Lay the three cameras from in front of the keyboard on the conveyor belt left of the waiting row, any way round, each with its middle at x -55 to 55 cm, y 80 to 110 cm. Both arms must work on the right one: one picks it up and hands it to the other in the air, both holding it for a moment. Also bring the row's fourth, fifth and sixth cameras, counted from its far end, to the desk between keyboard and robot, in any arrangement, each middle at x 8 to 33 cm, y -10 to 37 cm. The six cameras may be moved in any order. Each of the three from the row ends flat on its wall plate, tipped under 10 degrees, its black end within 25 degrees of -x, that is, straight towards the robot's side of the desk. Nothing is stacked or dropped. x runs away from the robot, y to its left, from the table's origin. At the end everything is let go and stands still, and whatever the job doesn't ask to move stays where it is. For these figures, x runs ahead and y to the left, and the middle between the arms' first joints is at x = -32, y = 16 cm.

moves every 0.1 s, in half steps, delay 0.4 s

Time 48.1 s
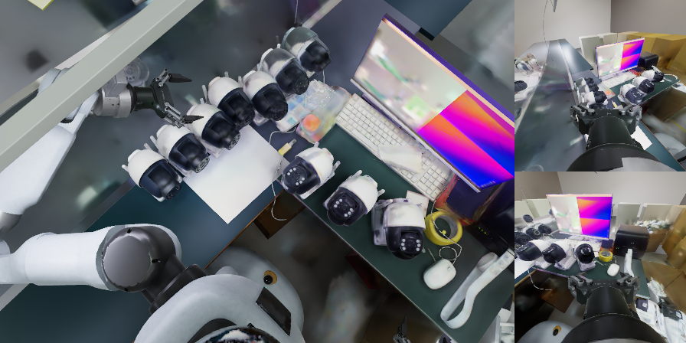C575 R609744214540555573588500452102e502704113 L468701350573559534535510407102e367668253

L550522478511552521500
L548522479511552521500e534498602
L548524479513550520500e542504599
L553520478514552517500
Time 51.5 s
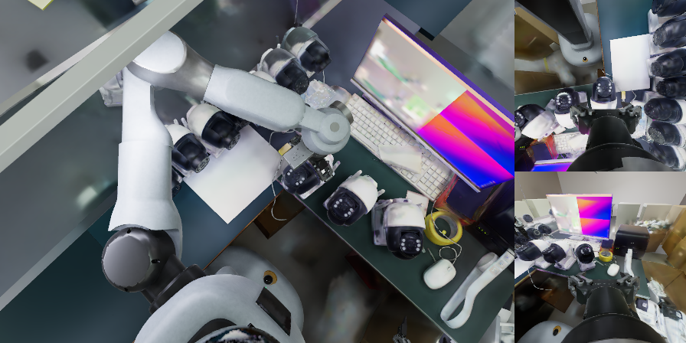C575 R609744214540555573588500452102e502704113 L533743317507600497438507578102e451641339

L480564484
L490550492
L494538494
L501530502
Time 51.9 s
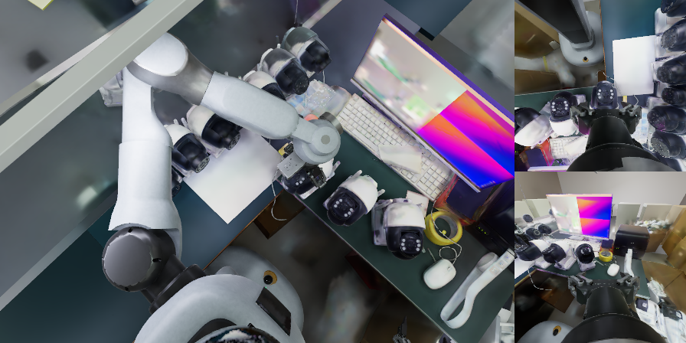C575 R609744214540555573588500452102e502704113 L530752314508600497435507576102e450644340

L498532501
L499532503
L499532503e521498499
L501530502e523494499
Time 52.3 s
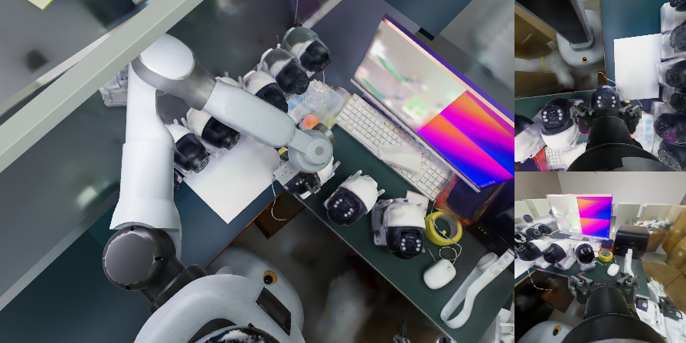C575 R609744214540555573588500452102e502704113 L528761312507600497435507576102e452647340

L502526503
L502514503500498500460
L500506500500498500460
L502502499500498500460
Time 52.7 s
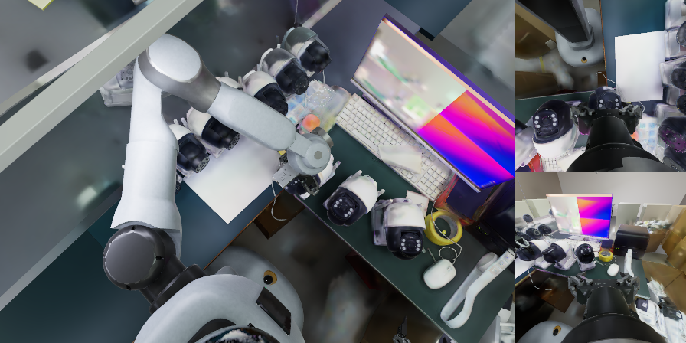C575 R609744214540555573588500452102e502704113 L528767313507600497435507576102e454648340

L500502500500498500460
L500502500500500500460
L500492500
L500482500
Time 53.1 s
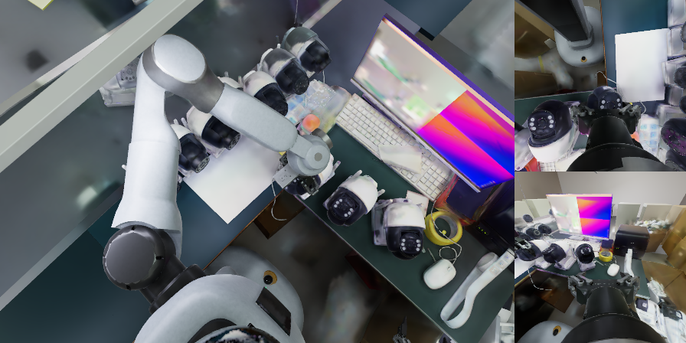C575 R609744214540555573588500452102e502704113 L528769313507600497435507576100e456648340

L500464500
L504452502
L507440503e488464496
L506434501e488462496
L505444504
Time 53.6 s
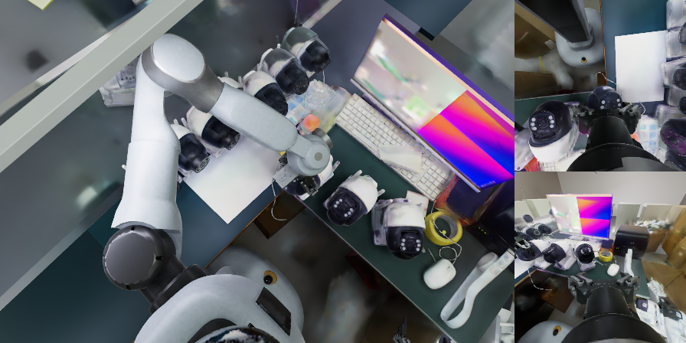C575 R609744214540555573588500452102e502704113 L528767313506600497435507575100e455647340

L504460502
L503478501
L504488502
L502494503
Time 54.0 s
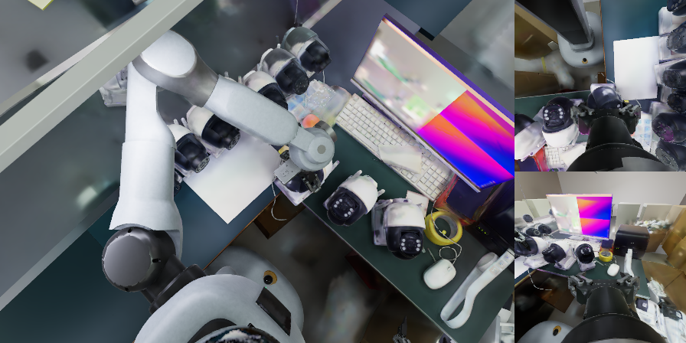C575 R609744214540555573588500452102e502704113 L528757313507600497435507575100e453642340

L502494503
L504494502
L504494502
L503496501
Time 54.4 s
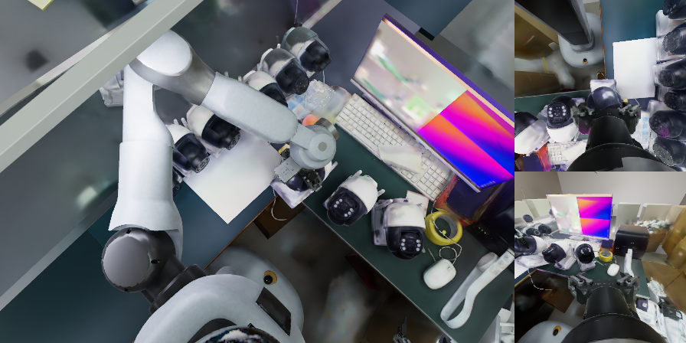C575 R609744214540555573588500452102e502704113 L528754312507600497435507576100e452640339

hold
hold
hold
hold
L494482502
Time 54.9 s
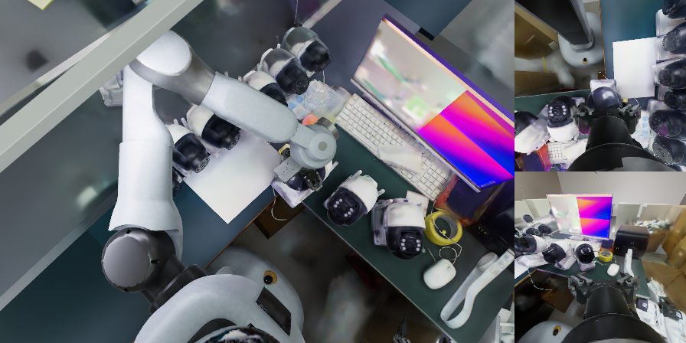C575 R609744214540555573588500452102e502704113 L528753313507600497435507576100e451639339

L489466502
L482432505
L472406504
L466382510
L460372509
L448372512502494499490e418446465
L438378514502488499490e411450457
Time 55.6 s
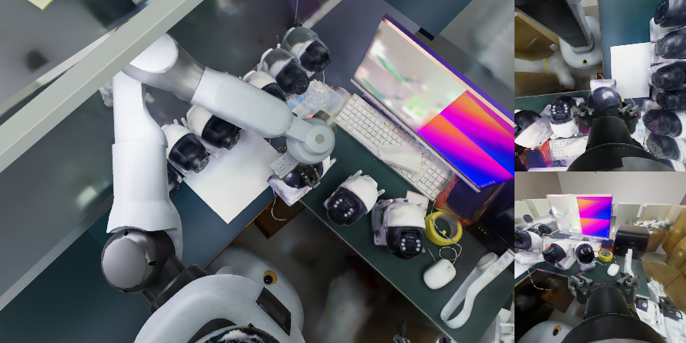C575 R609744214540555573588500452102e502704113 L525743313506600497435507575100e445636338

L413398520502478499490
L398412523502470499490
L384440522500462500490e377474420
L376456525500454500490
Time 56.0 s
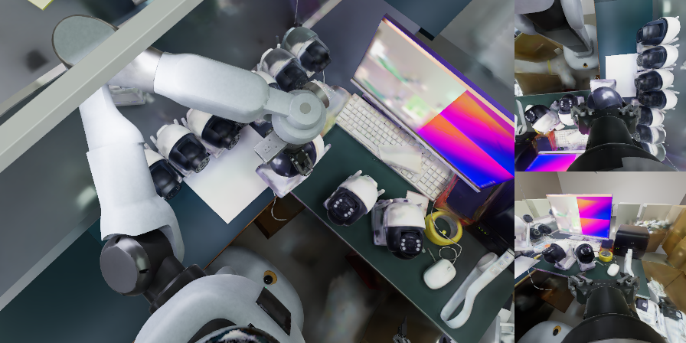C575 R609744214540555573588500452102e502704113 L515718315507600497432507573100e429627332

L360478526500444500490e376460373
L351488527500436500490e377482363
L344498527499430498490e389490353
L344502527499430498490e412472340
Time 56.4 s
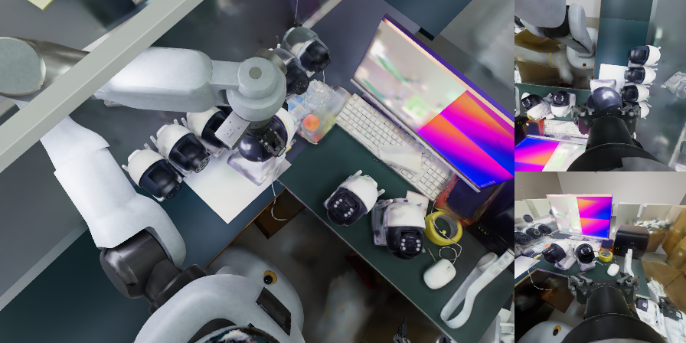C575 R609744214540555573588500452102e502704113 L495702319507600499418507557100e406623319

L351502524499432498490e445448336
L359502524498434501490
L367502526500436500490
L366500529500438500490e517440389
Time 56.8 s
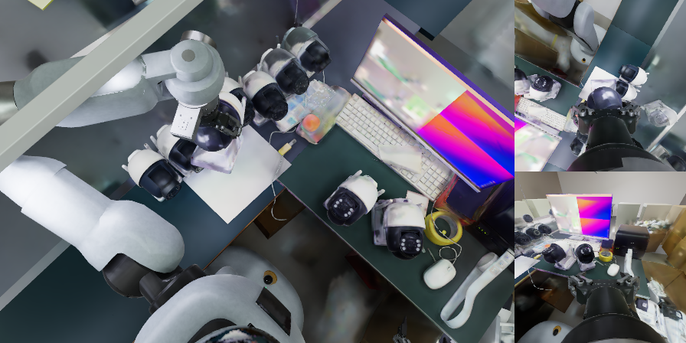C575 R609744214540555573588500452102e502704113 L469699323507600502402507520100e387617295

L362502529500438500490e532432406
L353506530499438503490
L355518529500440500490
L357522530502444499490e518476476
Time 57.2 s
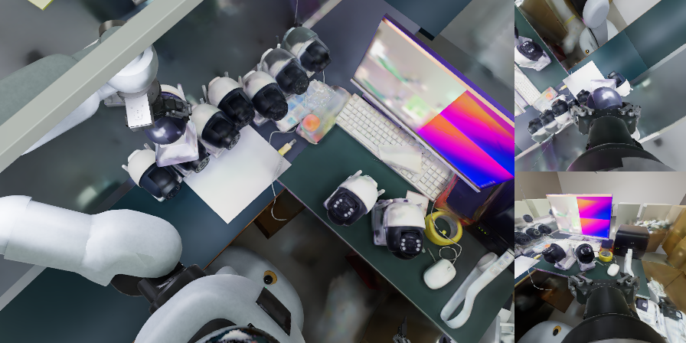C575 R609744214540555573588500452102e502704113 L443700327506600505403507475100e380609268

L357532530500448500490e517478494
L354540527499452503490
L362558526499458503490
L370566524501462502490
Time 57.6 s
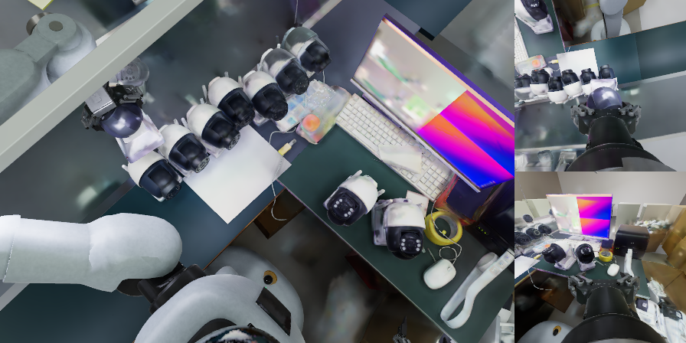C575 R609744214540555573588500452102e502704113 L417702333504600506421507439100e383601255

L381580522500468500490
L384590522501472502490
L390598521501474502490
L389598516501476502490e488538560
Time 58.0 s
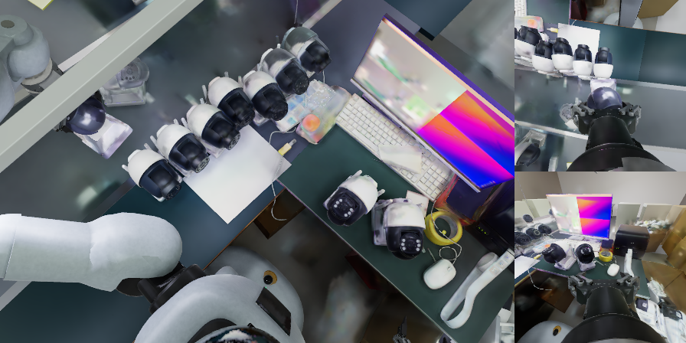C575 R609744214540555573588500452102e502704113 L392713338502600507444507418100e383602258

L400592514499478503490e492538562
L405588511498482504490
L441582507499488503490
L469574501501494502490
